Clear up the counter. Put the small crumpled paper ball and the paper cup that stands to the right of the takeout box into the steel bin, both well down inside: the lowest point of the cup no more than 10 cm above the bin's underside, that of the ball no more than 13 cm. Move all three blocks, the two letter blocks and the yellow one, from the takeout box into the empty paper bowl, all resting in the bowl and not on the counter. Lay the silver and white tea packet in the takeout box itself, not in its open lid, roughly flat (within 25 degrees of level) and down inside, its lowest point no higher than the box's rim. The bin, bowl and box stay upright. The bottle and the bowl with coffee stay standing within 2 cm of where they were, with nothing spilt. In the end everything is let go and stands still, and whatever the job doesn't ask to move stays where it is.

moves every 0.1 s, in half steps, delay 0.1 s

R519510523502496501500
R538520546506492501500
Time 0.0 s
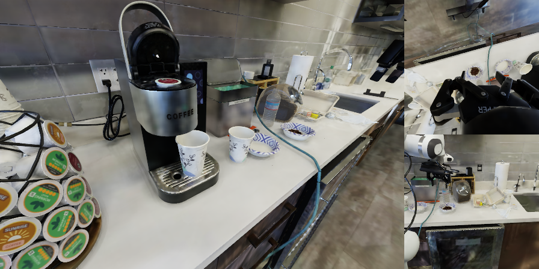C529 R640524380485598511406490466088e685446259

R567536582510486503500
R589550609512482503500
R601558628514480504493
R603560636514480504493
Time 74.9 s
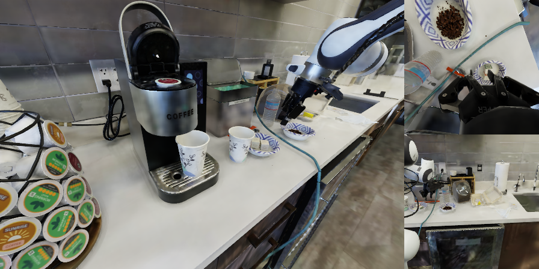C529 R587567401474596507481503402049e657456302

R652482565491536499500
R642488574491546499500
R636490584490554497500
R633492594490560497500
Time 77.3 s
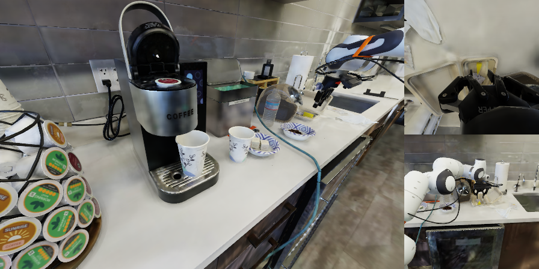C529 R667575472495599515417504445049e670498342

R493502500496504507500
R493502500496504507500
R493504500498504508500
R493504500496506507500
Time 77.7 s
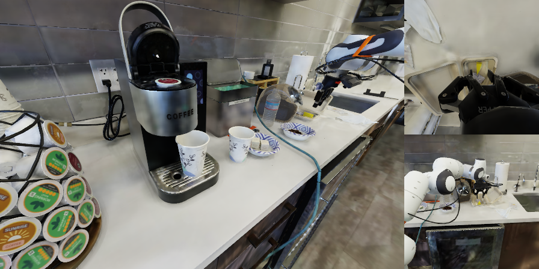C529 R667574472495599515417504445049e670498342

R493504500496506507500
R493504500496504507500
R495504501498504508500
R496506500498504508500
R492520502498504508500
R489536503499504509500
R484560507503504511500
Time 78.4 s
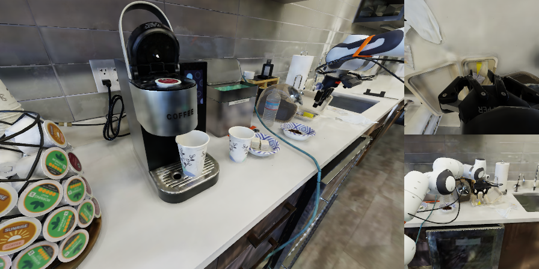C529 R667575472495599514416504445049e670498342

R484578511504504512500
R485584510504504512500
R486580508504502512500
R489564507504502509500
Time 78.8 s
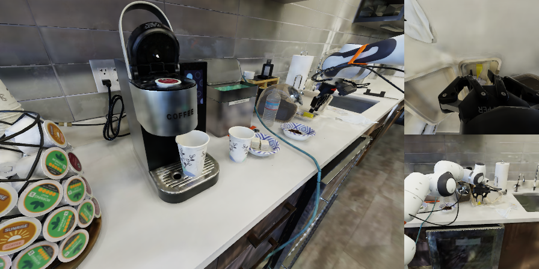C529 R666584473493598516416503446049e669501343

R491550507502500508500
R491536507500500507500
R491530507500500507500
R493520508500500507500
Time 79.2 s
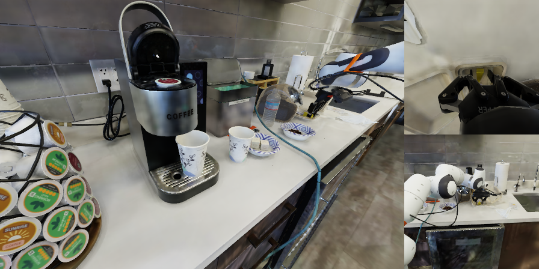C529 R665592473492598517415503447049e669504344

R496512507502500508500
R505508508502502508500
R513506505502504508500
R519506504500504507500
